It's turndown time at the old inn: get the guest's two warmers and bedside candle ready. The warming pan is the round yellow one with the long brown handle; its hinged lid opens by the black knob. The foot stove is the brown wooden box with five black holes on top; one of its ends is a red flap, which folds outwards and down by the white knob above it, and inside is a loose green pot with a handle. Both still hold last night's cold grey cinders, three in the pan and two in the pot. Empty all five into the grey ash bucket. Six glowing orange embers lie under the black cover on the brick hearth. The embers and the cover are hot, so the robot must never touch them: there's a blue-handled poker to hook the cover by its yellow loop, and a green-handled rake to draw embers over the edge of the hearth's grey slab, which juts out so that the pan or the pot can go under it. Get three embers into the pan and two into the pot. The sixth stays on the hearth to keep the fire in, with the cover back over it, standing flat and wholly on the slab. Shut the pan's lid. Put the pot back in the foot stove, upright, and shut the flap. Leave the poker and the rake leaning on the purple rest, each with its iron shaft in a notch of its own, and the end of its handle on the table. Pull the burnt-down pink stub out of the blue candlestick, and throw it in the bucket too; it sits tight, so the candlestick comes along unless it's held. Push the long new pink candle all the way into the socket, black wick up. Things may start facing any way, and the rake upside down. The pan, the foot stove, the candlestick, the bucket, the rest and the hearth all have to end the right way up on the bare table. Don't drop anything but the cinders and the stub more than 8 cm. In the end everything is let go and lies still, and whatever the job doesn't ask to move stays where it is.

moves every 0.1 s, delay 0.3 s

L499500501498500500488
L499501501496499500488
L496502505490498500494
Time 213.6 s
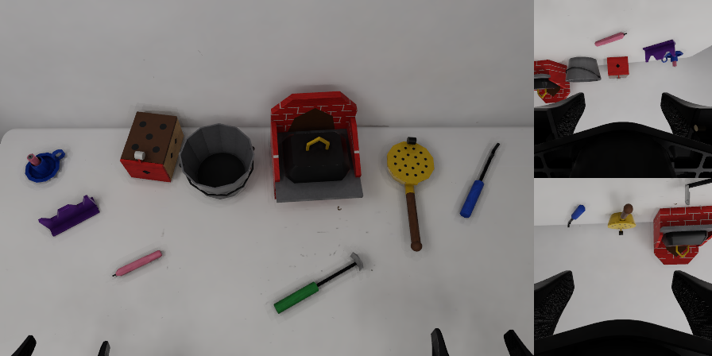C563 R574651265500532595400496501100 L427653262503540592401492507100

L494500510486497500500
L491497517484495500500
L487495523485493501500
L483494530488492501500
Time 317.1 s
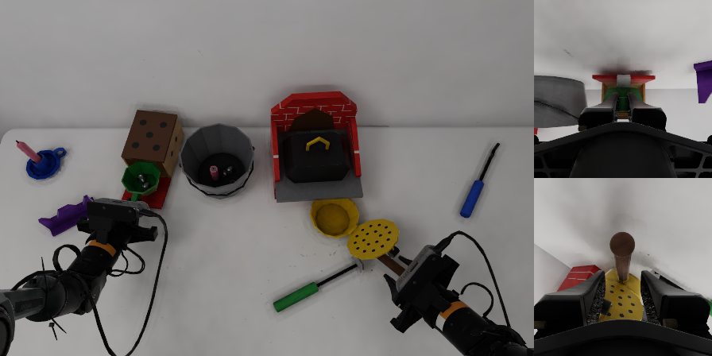C563 R557677295471568567439540432035 L433680327512552585401500515011

L497486492504500500490
L498487494504500500490
L498489497504500500490
L499491499504500500490
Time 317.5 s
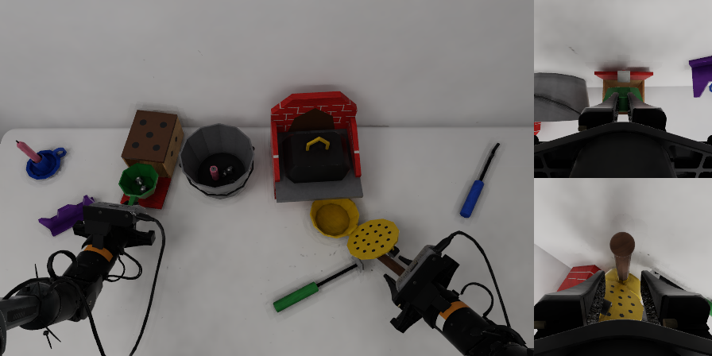C563 R557677295471568567439540432035 L432678325512552585401500514011

L499492500504500500490
L499491500504501500490
L499491500504501500490
L498493500503500501490
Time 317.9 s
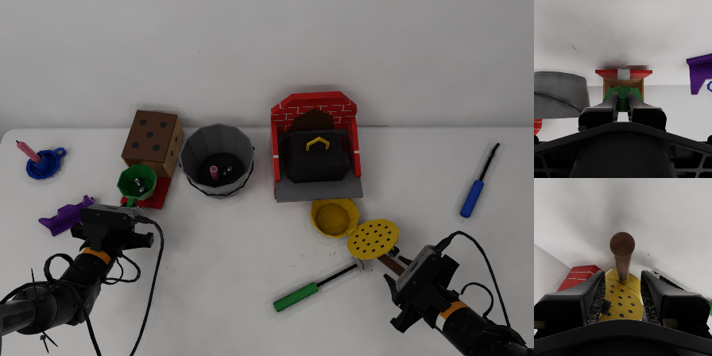C563 R557677295471568567439540432035 L432677324512551585401500514011

L499495500
L500498500
hold
hold
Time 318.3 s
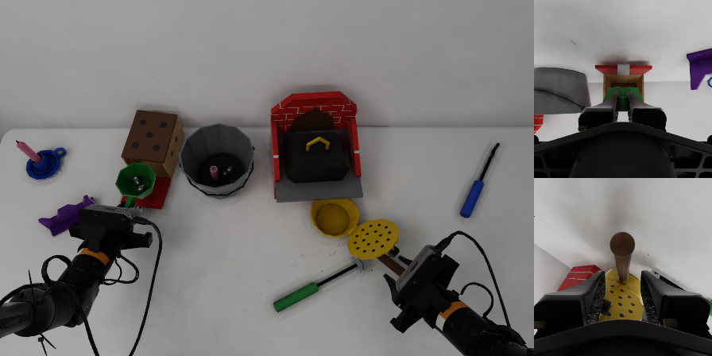C563 R557677295471568567439540432035 L432675324513549586401499515011

hold
hold
hold
hold
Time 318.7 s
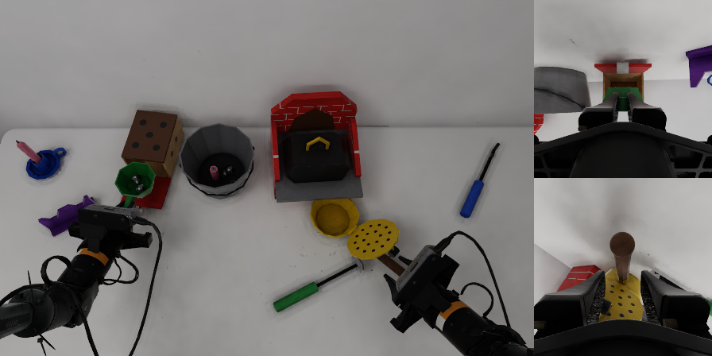C563 R557677295471568567439540432035 L432675324512549586401499515011

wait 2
L500497498501501501490
L501494496501502502490
L505484490504506505490
L509476485506509509490
L513470483509513513490
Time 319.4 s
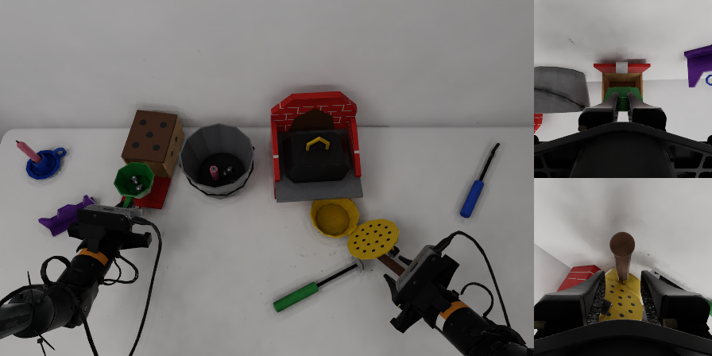C563 R557677295471568567439540432035 L431674324512549587401498515011

L515468484510514515490
L517469489511515516490
L519471494512516516490
L520476502512516517490
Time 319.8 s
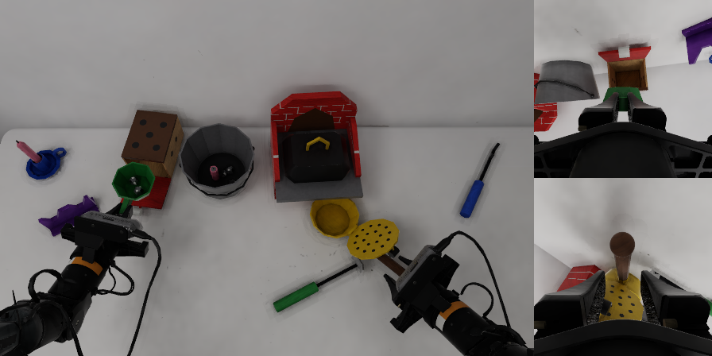C563 R557677295471568567439540432035 L434665319516543589404486524011

L521480508512516517490
L522484517512516517490
L525485526512516517490
L527490533512516516490
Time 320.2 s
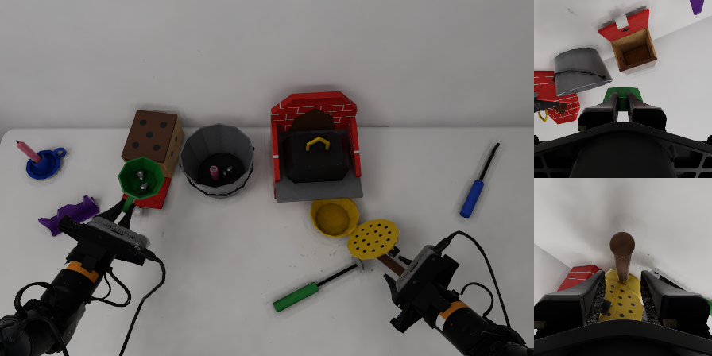C563 R557677295471568567439540432035 L439658318524536590414465537011

L527496536511515516490
L526501538510514514490
L525504539510513513490
L524506540510512512490
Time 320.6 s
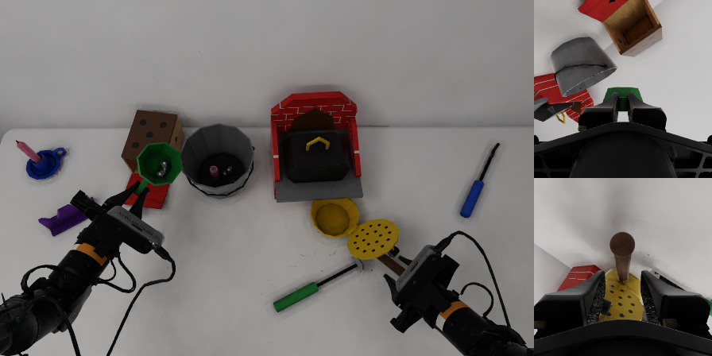C563 R557677295471568567439540432035 L445654328533529590428446544011

L523507539510511511490
L521507536510510510490
L520507534510509509490
L516505526510509511490
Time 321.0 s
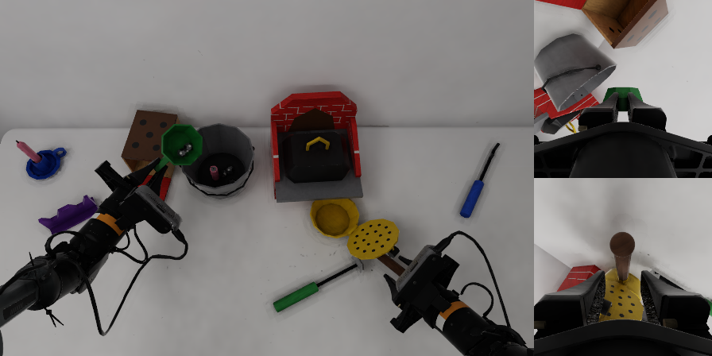C563 R557677295471568567439540432035 L452656341540526588443432546011

L513503519510509513490
L509500510511510516490
L506498506512510518490
L505496504513511519490
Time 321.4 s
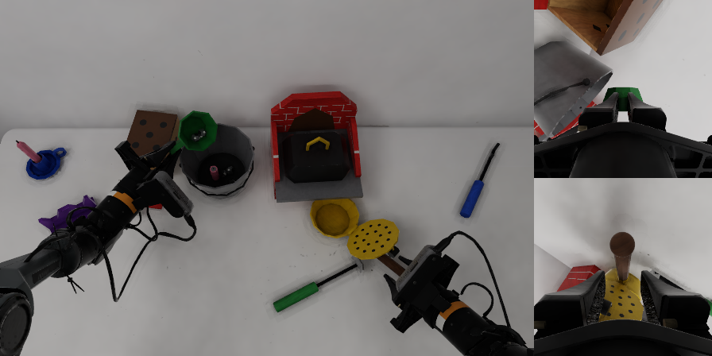C563 R557677295471568567439540432035 L456659349545522587455422543011

L503496504514510519490
L503495503514510518490
L503494502515510518490
L504492501515510518490
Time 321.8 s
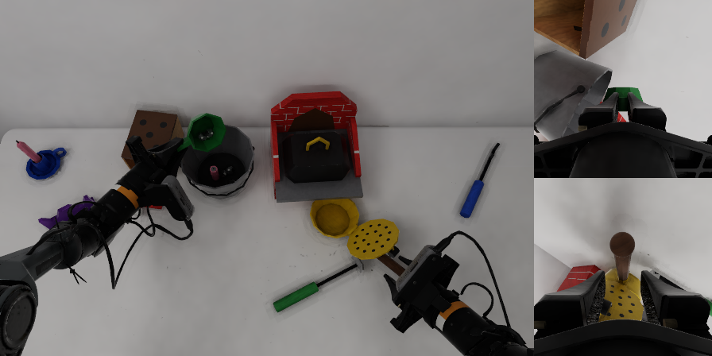C563 R557677295471568567439540432035 L458658350551521583478409536011

L504491501515510518490
L505491500515510518490
L505490500516510518490
L505489500516510518490
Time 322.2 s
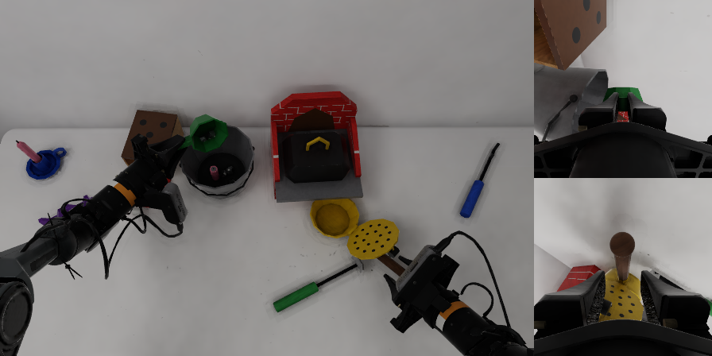C563 R557677295471568567439540432035 L459656350556519580500403523011

L504488499516510518490
L504488499516510518490
L504487498517510518490
L505488498517510517490
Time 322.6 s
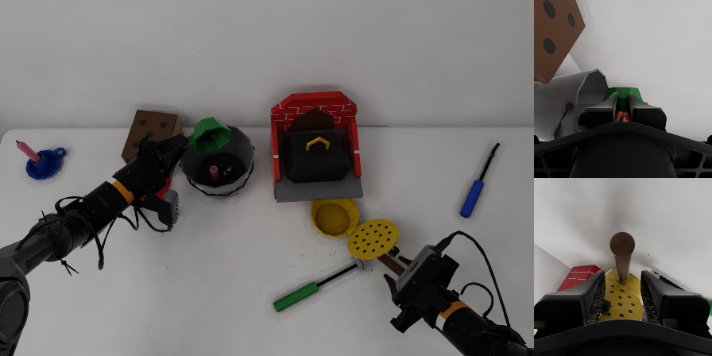C563 R557677295471568567439540432035 L461654349562518577521402506011

L505489497517510517490
L504490497517510517490
L503490497517509518490
L503491497517509518490
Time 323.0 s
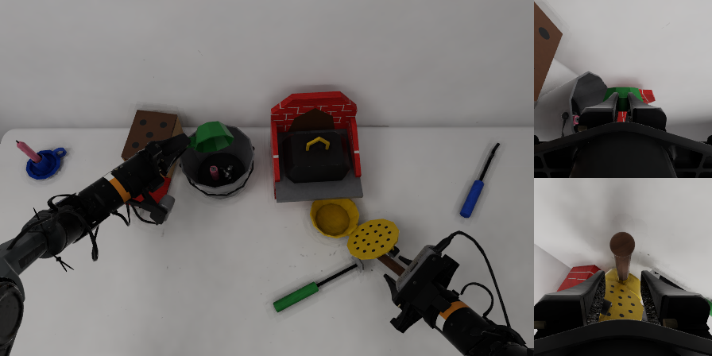C563 R557677295471568567439540432035 L463652347567517572539409486011

L503492497517510517490
L502493497517510517490
L501494497516509516490
L500495498512506512490
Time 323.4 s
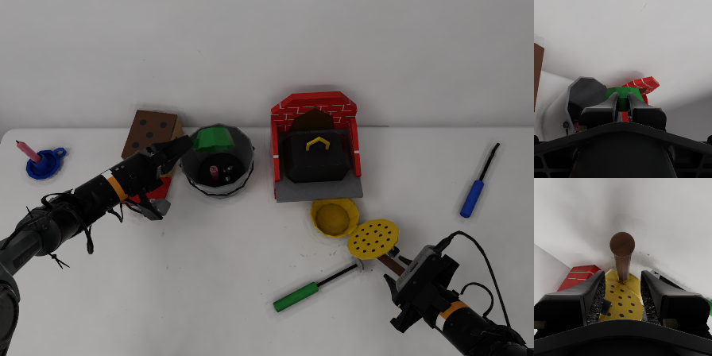C563 R557677295471568567439540432035 L464650345572518567552422466011

L500495500509504508490
L500495501505503504490
L499495502503501502490
L499495503
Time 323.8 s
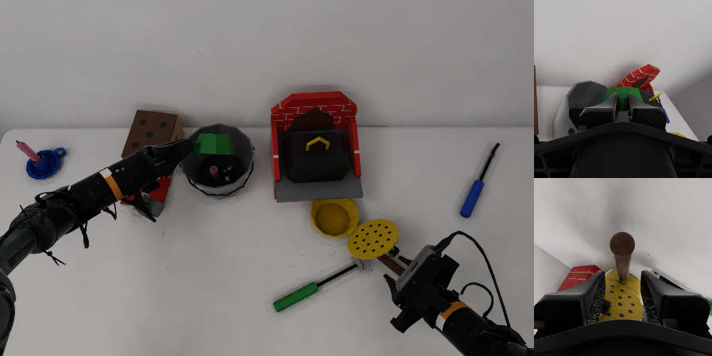C563 R557677295471568567439540432035 L465650344575519564558435451011

L499496503
L499496503
L499497503
L499498502
